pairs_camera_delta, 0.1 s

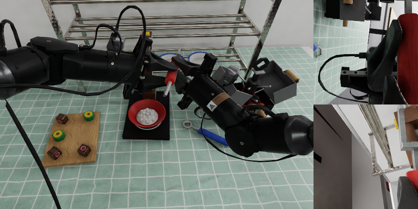R 44 -92 462, -58 -67 46, -34 71 61, 20. L 21 -65 421, 90 4 44, 34 -71 -62, 30. Camera 528, -1 -69 -72

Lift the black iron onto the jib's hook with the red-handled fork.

R: position x=+0 y=+0 z=+0 grip=-20 | L: position x=-20 y=-1 z=-8 rotation rx=+0.4 ry=-0.6 rz=+0.0 grip=+1
